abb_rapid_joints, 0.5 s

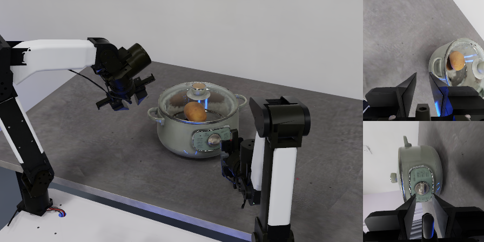R joints 29 98 15 75 -13 88, 313 -86 93, 73 65 -20, -16 -12 -98, 32. L joints -35 78 66 -51 -23 -76, 300 178 176, 54 9 -84, 63 -70 33, 27. Camera -674 -375 847, 77 32 -55, 38 -92 0
T_ROB_R: MoveAbsJ [29.3,98.2,14.5,74.6,-12.9,87.5], vmax, fine, tool0;
T_ROB_R: g_MoveTo 31.6;
T_ROB_L: MoveAbsJ [-34.6,77.8,65.6,-51.3,-23.1,-76.0], vmax, fine, tool0;
T_ROB_L: g_MoveTo 26.6;

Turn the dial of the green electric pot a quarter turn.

T_ROB_R: MoveAbsJ [28.6,96.2,12.8,74.6,-13.8,87.4], vmax, fine, tool0;
T_ROB_R: g_MoveTo 32.0;
T_ROB_L: g_MoveTo 27.6;
